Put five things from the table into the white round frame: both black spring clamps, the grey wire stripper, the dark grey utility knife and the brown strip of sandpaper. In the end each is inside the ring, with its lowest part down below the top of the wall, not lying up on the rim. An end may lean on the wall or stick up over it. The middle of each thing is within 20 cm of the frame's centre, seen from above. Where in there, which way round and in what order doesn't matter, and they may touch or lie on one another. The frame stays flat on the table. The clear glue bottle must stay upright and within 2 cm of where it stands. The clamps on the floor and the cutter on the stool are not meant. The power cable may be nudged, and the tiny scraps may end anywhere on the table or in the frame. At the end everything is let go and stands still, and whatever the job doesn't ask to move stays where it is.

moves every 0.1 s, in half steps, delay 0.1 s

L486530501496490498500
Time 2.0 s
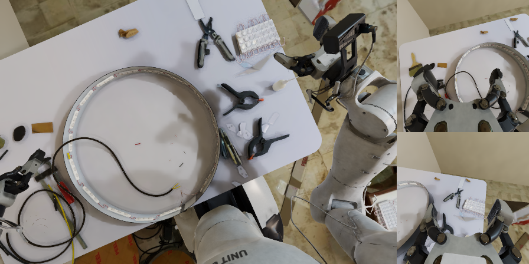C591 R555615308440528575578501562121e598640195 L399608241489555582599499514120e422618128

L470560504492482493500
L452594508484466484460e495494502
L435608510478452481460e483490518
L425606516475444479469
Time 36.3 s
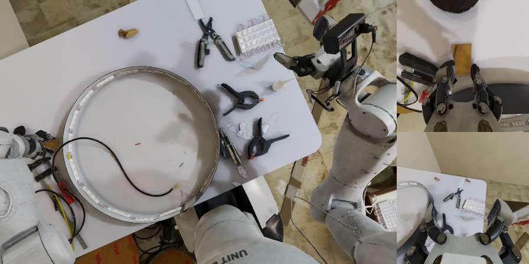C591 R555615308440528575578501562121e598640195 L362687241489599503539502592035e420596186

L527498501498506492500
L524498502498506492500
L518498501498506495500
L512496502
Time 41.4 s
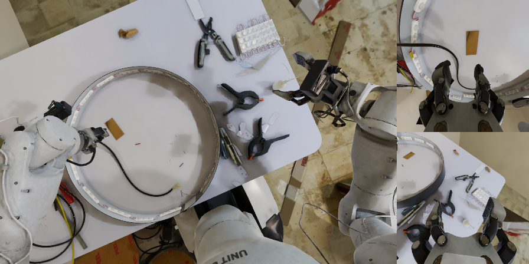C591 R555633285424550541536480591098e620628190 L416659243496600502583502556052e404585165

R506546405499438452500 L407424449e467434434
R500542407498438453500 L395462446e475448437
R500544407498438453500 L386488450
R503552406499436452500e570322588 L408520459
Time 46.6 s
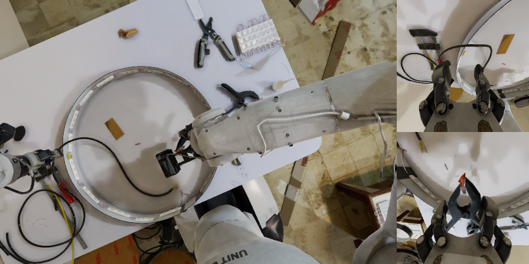C591 R488661240475596490461499592076e571559261 L388654230496600503583502556052e398574152

R439592490499508502490e411544484
R480596491e433532484
R501586498
R506564501
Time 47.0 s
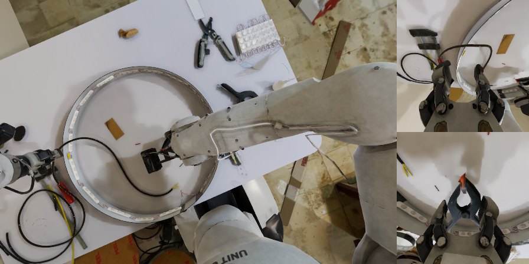C591 R481677239473596491464499593076e557566259 L388654230496600503583502556052e398574152

R504546497e468506487
R498522499500500500516e466486486
R500510504503500499516
R499502506501500498513
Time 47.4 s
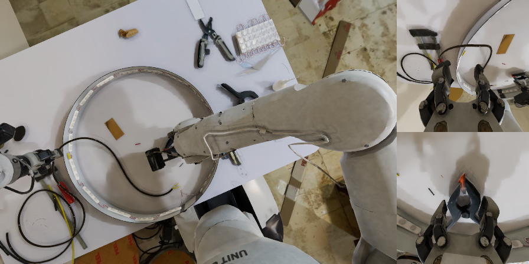C591 R481683238474596490464500593088e552567258 L388654230496600503583502556052e398574152

Re491494495
hold
hold
hold
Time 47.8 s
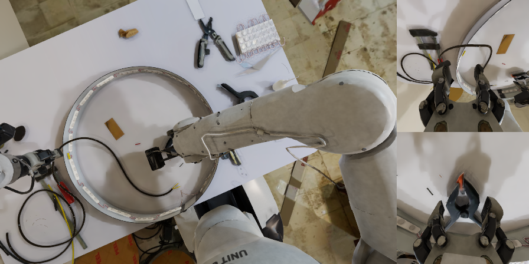C591 R481684238475596490464500593090e552565257 L388654230496600503583502556052e398574152

hold
R512468507
R527438513
R560416537501508503500
R586412551501514503500
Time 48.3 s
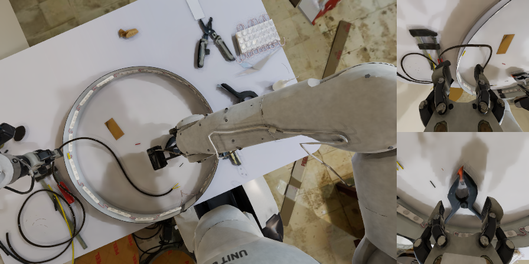C591 R487674241474596490465500594090e560558258 L388654230496600503583502556052e398574152

R608426565500520500507e620424506
R616438567500524500507
R620456572500528500505
R621466575500528500500
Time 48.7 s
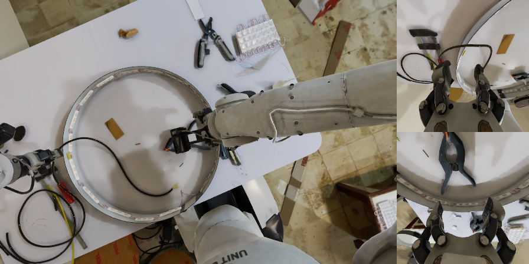C591 R510662255473596495481500598097e583547259 L388654230496600503583502556052e398574152

R622486577500526500500
R621500579500526500500e619510474
R617526577500524500500e601530477
R611544576500522500500
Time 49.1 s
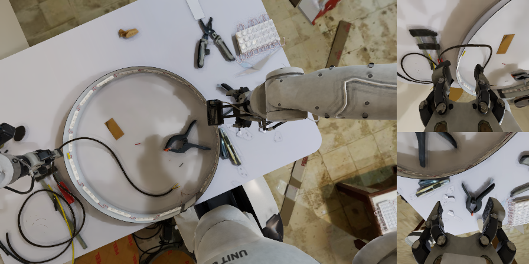C591 R533662271472596500497499600097e604547255 L388654230496600503583502556052e398574152

R581560556498514499500
R553568533498506499500
R524544511
R512518499
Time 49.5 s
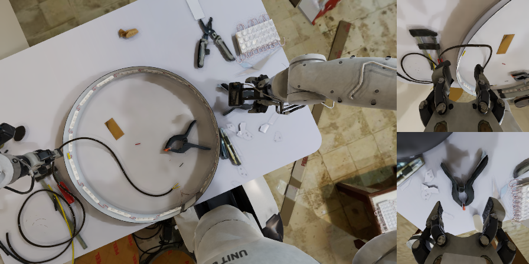C591 R545673279473596502504499600097e610553254 L388654230496600503583502556052e398574152

hold
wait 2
R498526499
R499550497
R502556496
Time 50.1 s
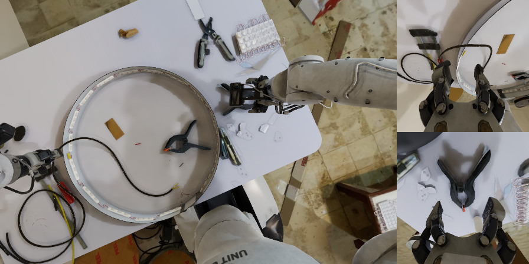C591 R545677279472596502504499600097e608555256 L388654230496600503583502556052e398574152

R500548496
R498534499
R498524499
R497510501
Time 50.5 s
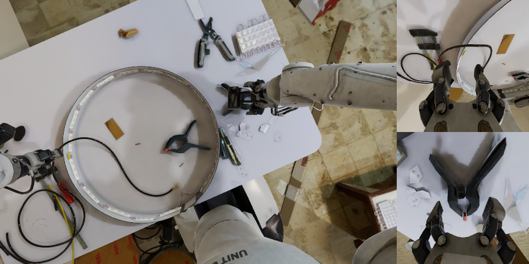C591 R545685279473596501504500600097e605560258 L388654230496600503583502556052e398574152

hold
R497500501502500501460
R497500501502500501460
R498500499500500500470
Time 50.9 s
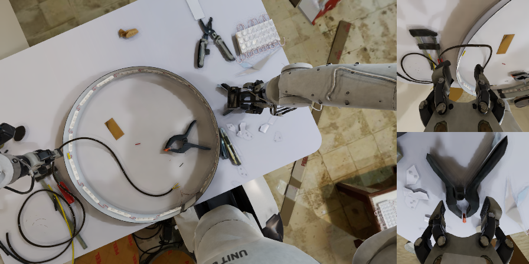C591 R545685279472596502504499600074e605560258 L388654230496600503583502556052e398574152

R500500500500500500482
R500500500500500500482
R500500500500500500482
R498472499
R497444501
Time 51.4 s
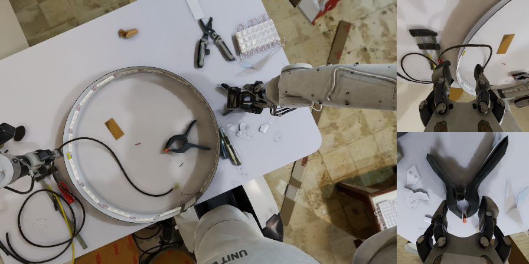C591 R545684278473596501503500600074e606559257 L388654230496600503583502556052e398574152

R488422505
R483416507
R486446504
R493478505e513498493
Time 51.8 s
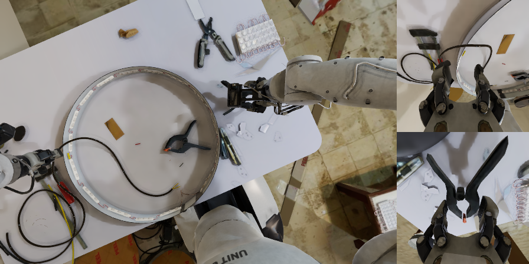C591 R543670279472596502503499600074e609553255 L388654230496600503583502556052e398574152

Re511506497
hold
hold
hold
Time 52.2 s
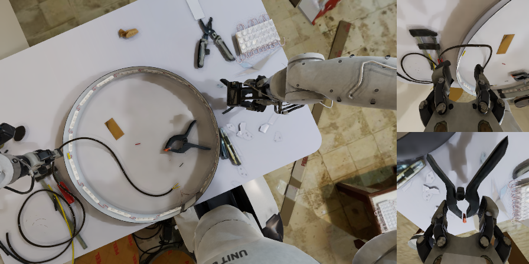C591 R543670279472596502504499600074e609552254 L388654230496600503583502556052e398574152

R478474499
R456446497
R412432495
R385438490
R369460481
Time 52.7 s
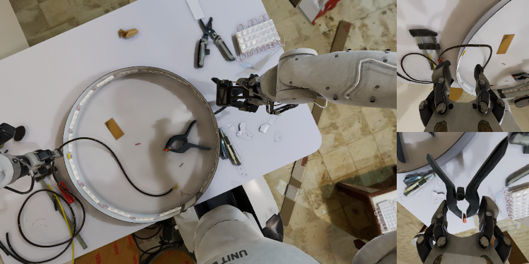C591 R528659277473596501504500600074e602549256 L388654230496600503583502556052e398574152

R367480476
R369502470
R369516470e394536520
R376540469e392554514
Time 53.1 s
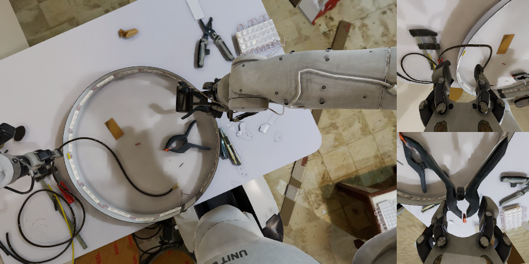C591 R502658272473596502504499600074e581550260 L388654230496600503583502556052e398574152

R379558466
R397578467
R411590470
R445584479
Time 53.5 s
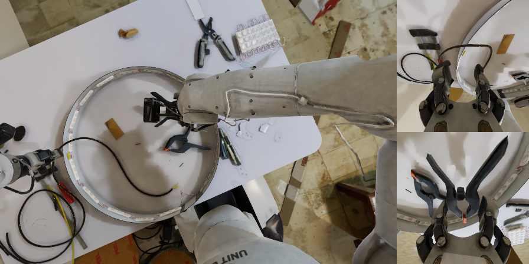C591 R481672267473596502503499600074e562561260 L388654230496600503583502556052e398574152

R466570486e443538483
R486550497e458516484
R497536501
R503520504500500500516
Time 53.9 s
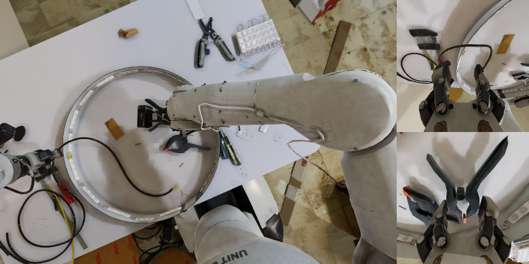C591 R477682265472596502503499600074e553568258 L388654230496600503583502556052e398574152

R502510501500500500516
R501504503500502500513e483488493
R501504503e483488493
R501500507
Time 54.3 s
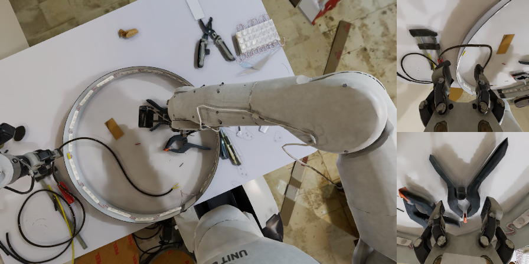C591 R477684264472596501504500600089e551568257 L388654230496600503583502556052e398574152

R502500505
hold
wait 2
R502468505
R505436507
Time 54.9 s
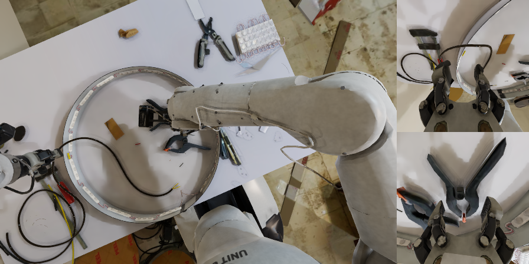C591 R477682264473596501504500600089e552565257 L388654230496600503583502556052e398574152

R515414535502530501500
R526412557502558501500
R534430568500570500460
R532448567499572502460
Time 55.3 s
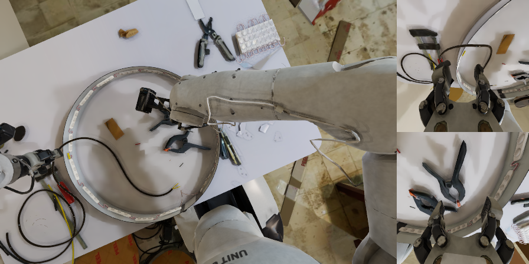C591 R482666275475596511538499593078e559558259 L388654230496600503583502556052e398574152

R533466566499574502468
R533472566499574502488e520498504
R532480567499574502500e513506505
R533486570502574501500
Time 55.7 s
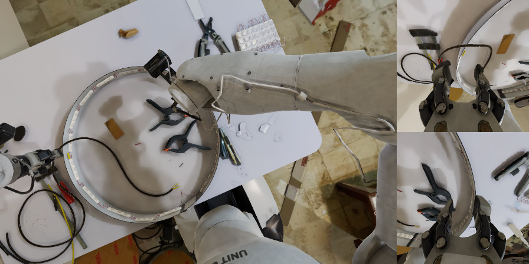C591 R490661289484596522580499559046e564558260 L388654230496600503583502556052e398574152

R533498573502574501500
R534508571499574502500
R537530579499574502500e481546501
R538548585499574502500e466556495
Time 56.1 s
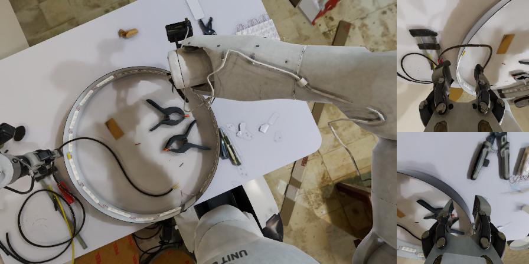C591 R497662304497596528600500509046e563564261 L388654230496600503583502556052e398574152

R535562569501546498500
R524570547498520499500
R511546517
R506518506
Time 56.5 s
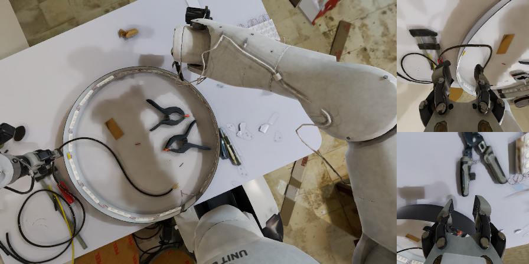C591 R503673315504596527599499487046e559573260 L388654230496600503583502556052e398574152

hold
hold
hold
R498526495500498500500
R500550491500496500500
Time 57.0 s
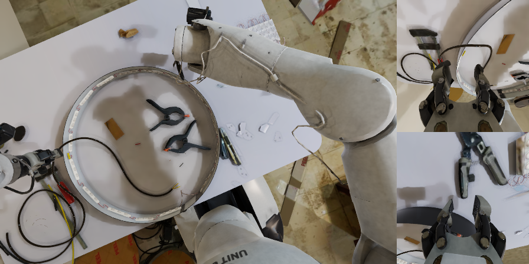C591 R502674315503596527599500487046e557575259 L388654230496600503583502556052e398574152

R503560490
R503554495
R503538499
R505524503
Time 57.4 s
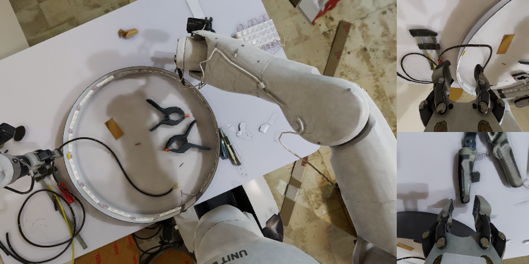C591 R502683313503596526599500489046e554579258 L388654230496600503583502556052e398574152

R504512505
R503504504
R502500501502498501461
R500500500500500500461
